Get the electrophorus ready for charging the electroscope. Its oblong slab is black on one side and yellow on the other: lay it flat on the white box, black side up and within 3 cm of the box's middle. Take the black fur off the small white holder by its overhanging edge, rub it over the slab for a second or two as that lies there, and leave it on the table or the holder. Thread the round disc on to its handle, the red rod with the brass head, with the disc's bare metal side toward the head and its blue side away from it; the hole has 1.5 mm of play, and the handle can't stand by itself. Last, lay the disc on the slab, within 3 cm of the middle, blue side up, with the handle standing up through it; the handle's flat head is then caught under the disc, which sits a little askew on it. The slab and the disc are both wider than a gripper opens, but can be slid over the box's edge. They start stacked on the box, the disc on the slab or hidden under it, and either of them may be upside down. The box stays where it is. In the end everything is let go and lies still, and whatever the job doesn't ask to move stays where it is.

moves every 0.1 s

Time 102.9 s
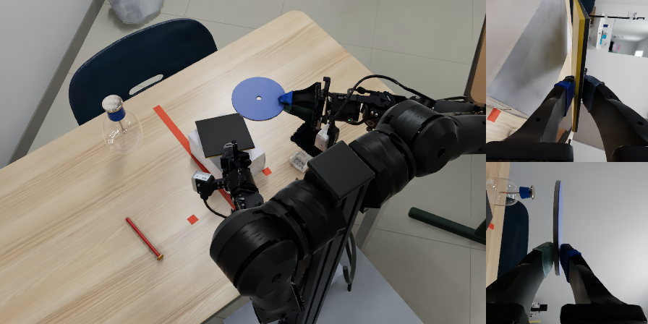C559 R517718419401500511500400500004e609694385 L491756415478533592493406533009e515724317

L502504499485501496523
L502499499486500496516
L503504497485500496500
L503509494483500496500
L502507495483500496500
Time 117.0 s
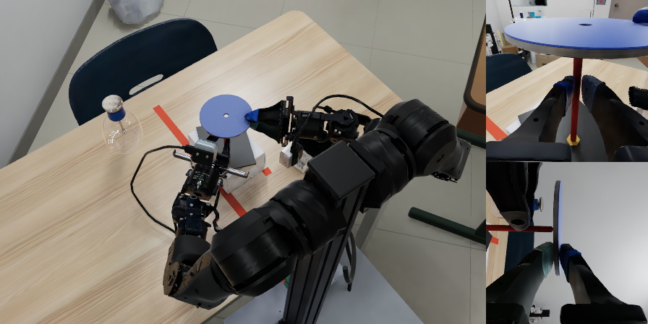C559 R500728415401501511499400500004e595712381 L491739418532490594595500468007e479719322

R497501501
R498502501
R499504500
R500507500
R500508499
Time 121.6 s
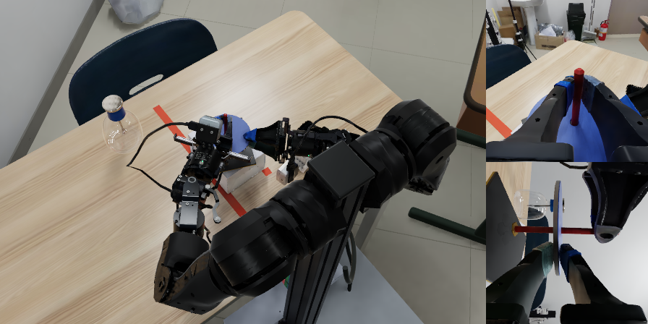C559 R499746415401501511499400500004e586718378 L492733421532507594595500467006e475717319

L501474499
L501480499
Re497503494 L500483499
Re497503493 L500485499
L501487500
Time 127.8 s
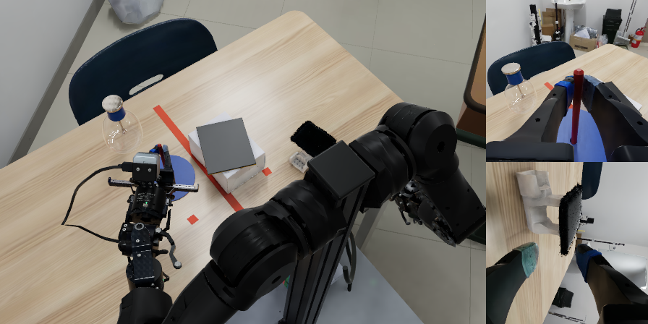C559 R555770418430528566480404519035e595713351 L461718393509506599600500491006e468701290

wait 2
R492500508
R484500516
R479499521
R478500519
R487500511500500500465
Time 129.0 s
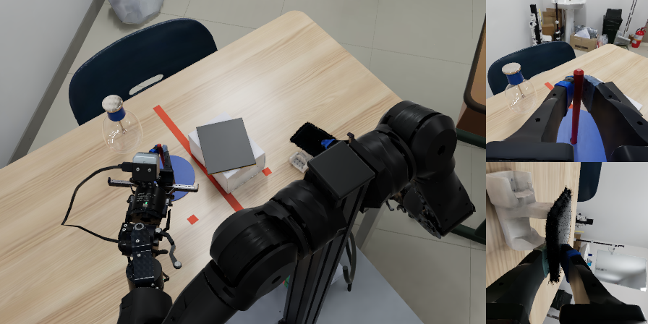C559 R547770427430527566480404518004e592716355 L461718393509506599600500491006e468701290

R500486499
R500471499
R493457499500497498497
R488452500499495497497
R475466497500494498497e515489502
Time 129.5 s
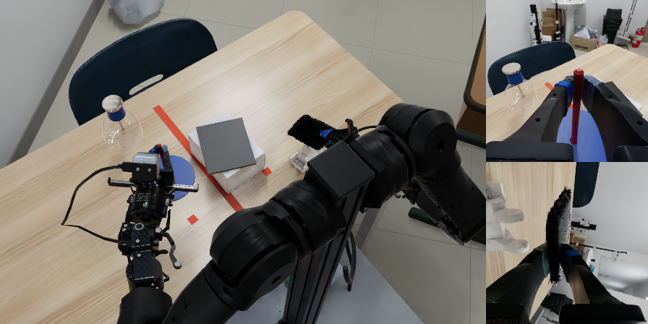C559 R543756425429533562475406521004e598711350 L461718393509506599600500491006e468701290

R467485494500494498497e505498508
R464496490498494498497
R464496492499495499497
R463497493499495499497
R464499492498495499497e495506516
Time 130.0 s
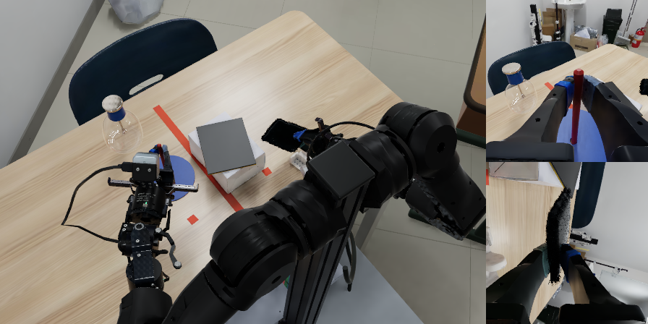C559 R527755422426539555468408522004e596713354 L461718393509506599600500491006e468701290

R464498493498496499497e496506520
R464500491499494498497
R466498492499495499497
R479498496
R482498497499498500497e498502516
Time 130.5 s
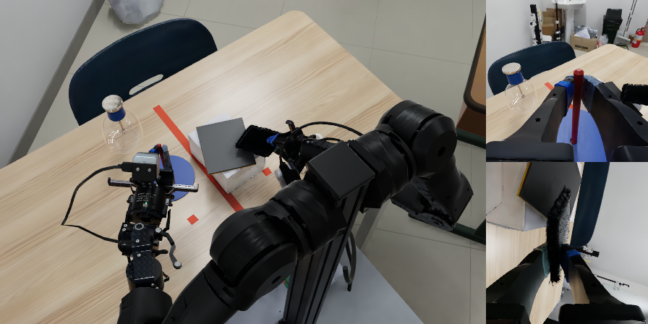C559 R513756418424543549464410523003e592717360 L461718393509506599600500491006e468701290

R483500497499497499497e499501520
R483500496500496499497
R487501497
R489500498500499499497
R490499498e499500512
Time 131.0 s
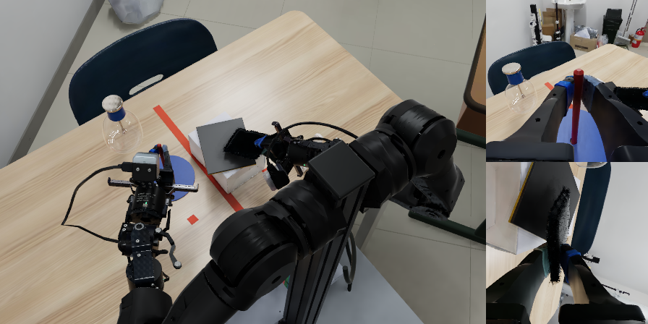C559 R506756417423545546461411523003e590718365 L461718393509506599600500491006e468701290

R491499499499499500497e500499514
R493500498
R493500499
R493500499500499500498
R495499500e499500507
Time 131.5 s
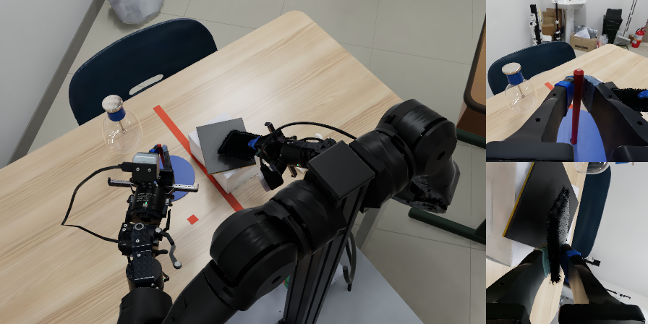C559 R503756416423546544460411523003e590718369 L461718393509506599600500491006e468701290

R498499500e501499506
hold
hold
R500498501
R500498501
hold
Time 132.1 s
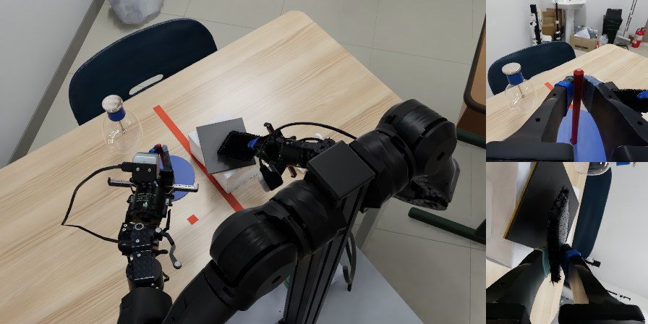C559 R503756416423546544460411523003e590718370 L461718393509506599600500491006e468701290

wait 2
R500506501
R500512501
R499515496
R496512492
R493509487
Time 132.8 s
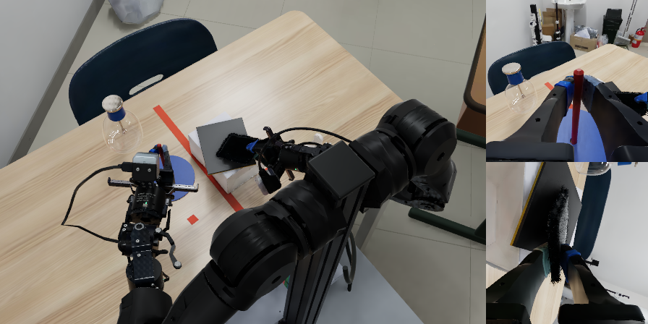C559 R502759416422544545462410521003e588718370 L461718393509506599600500491006e468701290

R492508483e497501501
R499506495e502498508
R508506508498498498498
R516506521499500497498
R518506525500501497498
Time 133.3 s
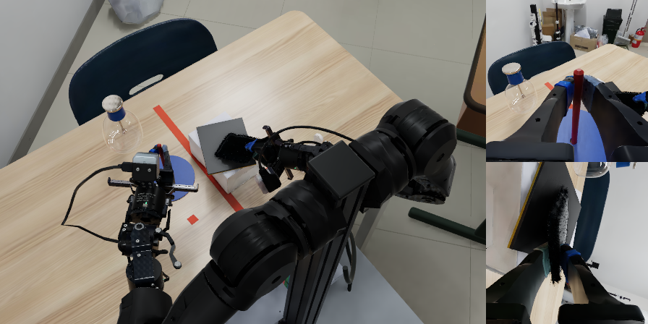C559 R502759418421543543463410522003e589718373 L461718393509506599600500491006e468701290

R508506507500501497498
R498506488500501497498
R490506476
R487506470497499499498
R498506488497499498498
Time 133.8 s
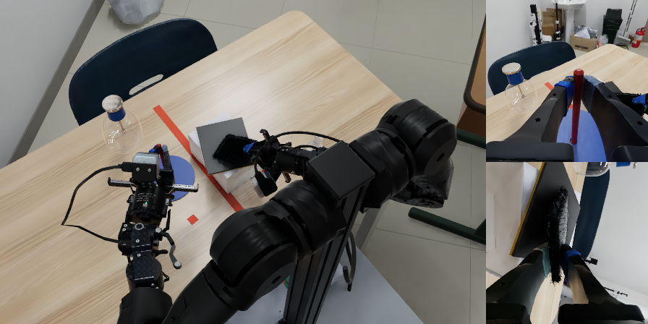C559 R500760414422543546462410521003e588718372 L461718393509506599600500491006e468701290

R509506506497498498498
R515506519
R518506525500501497498
R508506507500502497498
R498507488500501497498
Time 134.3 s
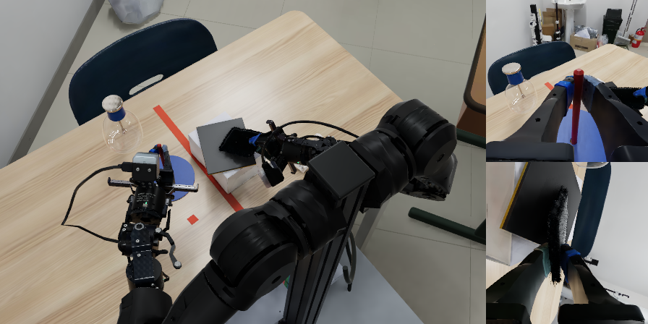C559 R503759420422543546462410521003e589717374 L461718393509506599600500491006e468701290

R491507475
R488507470497499498498
R498507488497499498498
R508506504497498498498e505496510
R511506510e506495511
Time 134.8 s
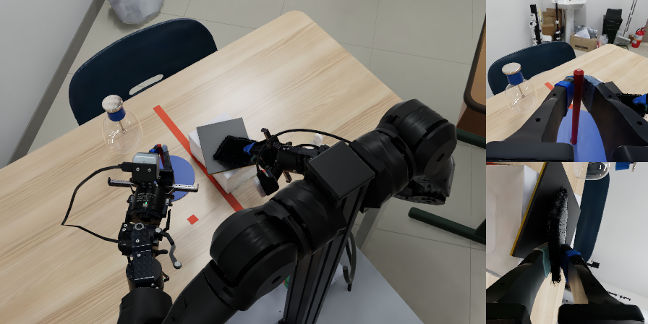C559 R501759415421543544463410522003e589718372 L461718393509506599600500491006e468701290

R510506510500500497498
R509504508
R510492510
R510480512
R506484507
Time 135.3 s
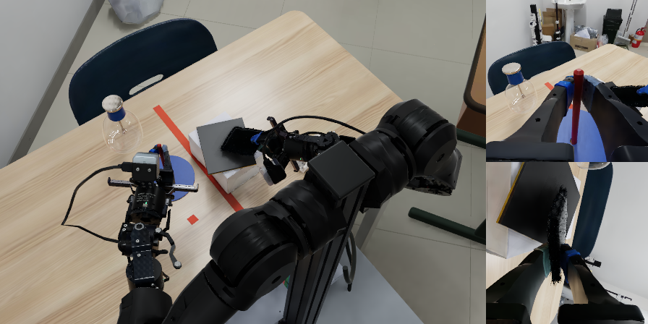C559 R505757420423546543460411523003e592715376 L461718393509506599600500491006e468701290

R501492502
hold
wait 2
R514500506499502499498 L505500505
R527499514499504498498 L509500510
R534499518500504498498 L514500513
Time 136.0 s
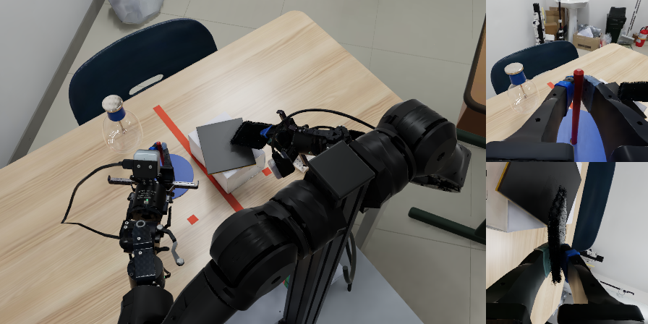C559 R512755424425548546459412525002e596712376 L461718395507507600600501493006e468702292

R533498517499504499498 L521500519501503500496
R534498517499504498498 L525502524501503500496
R534497517500504498498 L526501527
R533497517500504498498 L527503528501503499496
R533498516499503498498 L527505529501503499496
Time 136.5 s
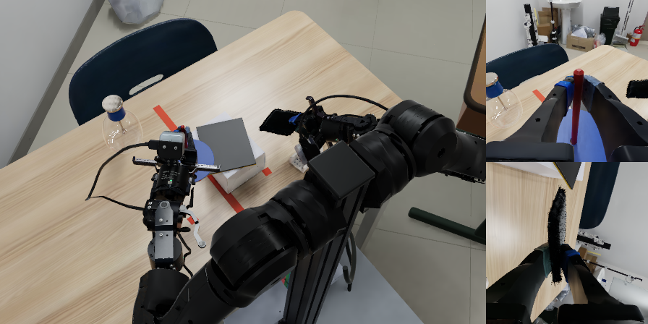C559 R528754432429550550460414530002e605705377 L472720406510507599599501490006e471710301

R533498517499503498498 L527506530501502499496
R522500512500503498498 L518502519
R522500512500503498498 L517503517501502499496
R528500513499503499498 L519507521500502500496
R535499518499504498498 L524509525
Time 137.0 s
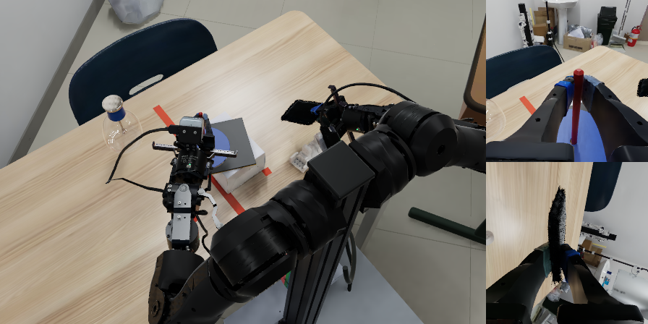C559 R541753438433552553460415534002e609699378 L481724416512507599599500488006e475716311

R536499518499504497498 L523509522501503499496
R535499518499504497498 L519509518
R535499518499504498499 L516510516500502500496
R535501518499505498499 L515509514
R536504518499505497499 L513508511
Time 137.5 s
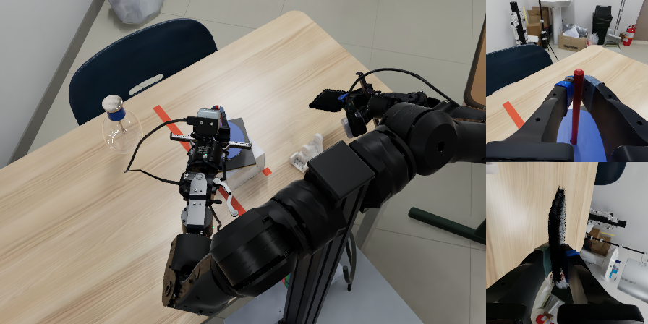C559 R558753447439556556460417539002e612694379 L488729424514506599599500486006e479719319

R534505517499504498499 L511508510
R525518512499504498499 L509508507
R515530508499505497499 L508508506501502500496
R508536502498504498499 L507507505
R504537500498504499499 L505506503
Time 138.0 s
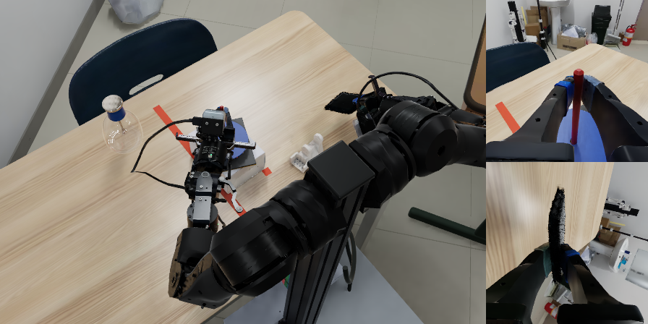C559 R568764452445559560459419543002e608699380 L490733427515506599599500485006e481719323

R502538500498505499499 L505505501
R499539498498504499499 L504505501
R499530498 L504505500
R500521498 L504504500
R500512499499500500521 L505503501500501500514
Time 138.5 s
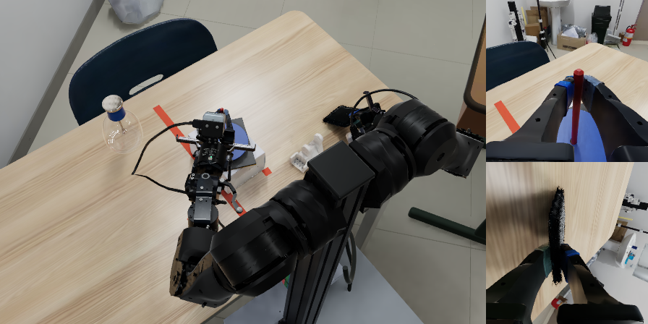C559 R568777452448560562461420545005e600708381 L490735427515506599599500485007e481720323

R500508498499500500521 L505502501499501500507
R502505495499500500513 L504501499500501500540
R503502494 L504502497499501500536
R509502487 L503503494499501500524
R515501481 L503503491499501500506
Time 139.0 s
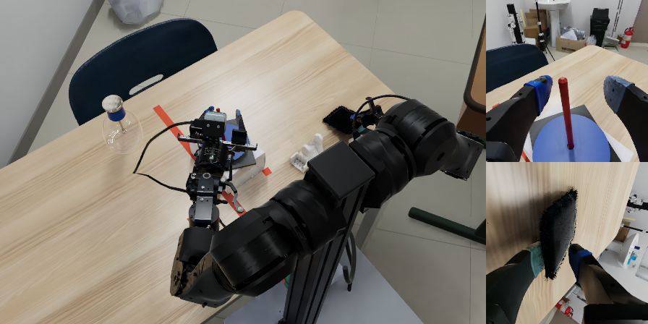C559 R570779448449560561461420546021e601708380 L491734427515504599599500485050e481719322

R518497479499500500506 L499503477
R516493481500500500506 L498500468
R512492486 L496502469
R508488491500499500519 L497502475
R505484496500500500519 L499499481e501498480
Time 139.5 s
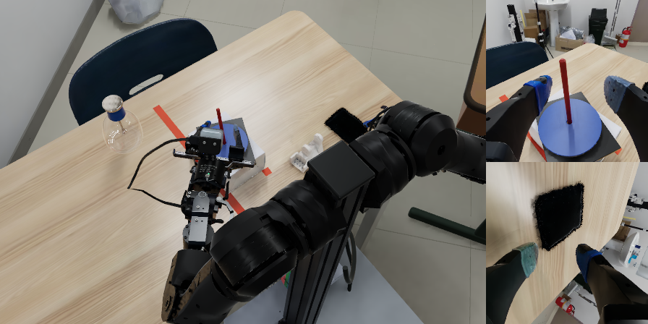C559 R577775440449561561461420546040e607702374 L489732415516504599599500484050e479718312

R503483498500500500510 L500498484e502498483
R501487497 L501499486
R502490497 L502501488
R501491498 L501501491
R502492499 L501501492
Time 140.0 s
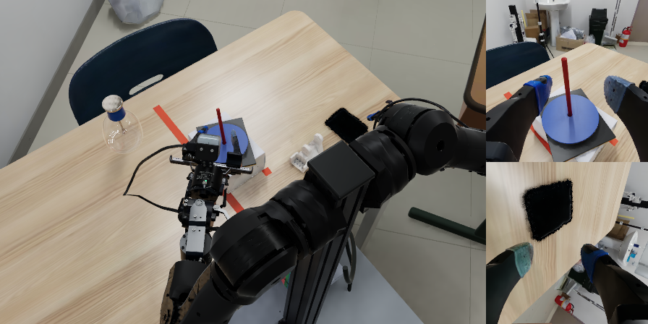C559 R578770439448561561461420546045e611697373 L488729411516504599599500484050e478717306

R501492499 L501500492
R502493499 L501500491
R501494498 L502501492
R501497499 L502503495
L502504498
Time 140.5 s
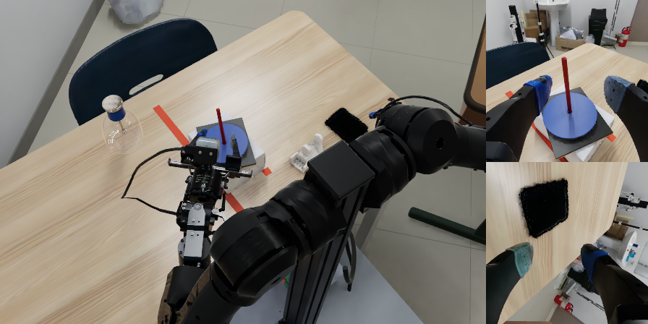C559 R578767439448560561461420546045e613694373 L488728408516504599599500484050e478716304

L502504499
L502503499
L502503499
L501501499
hold
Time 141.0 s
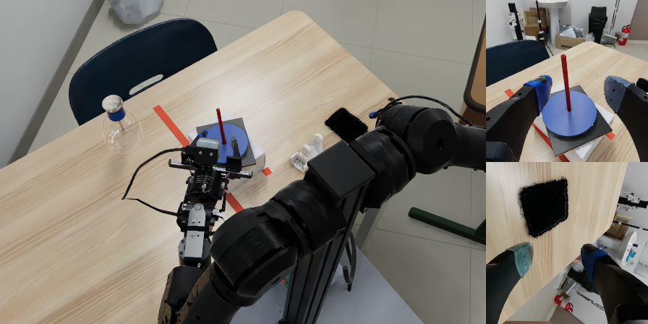C559 R578767439448560561461420546045e613694373 L488729408516505599599500484050e478716303

hold
hold
hold
hold
hold
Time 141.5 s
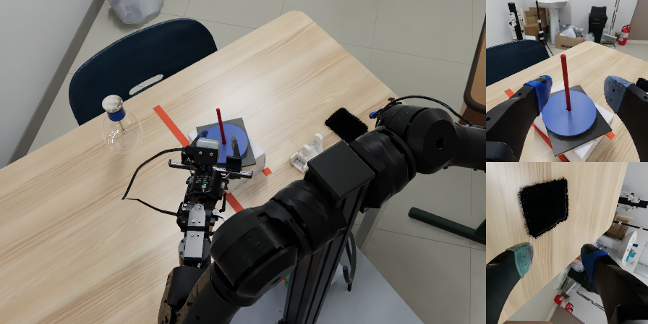C559 R578767439448561561461420546045e613694373 L488729408516505599599500484050e478716303

hold
hold
hold
hold
hold
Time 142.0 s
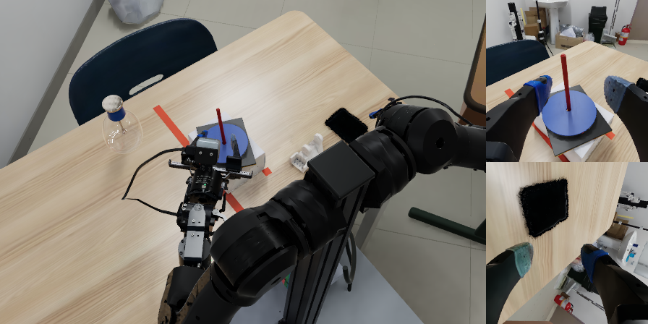C559 R578767439448561561461420546045e613694373 L488729408516505599599500484050e478716303

done
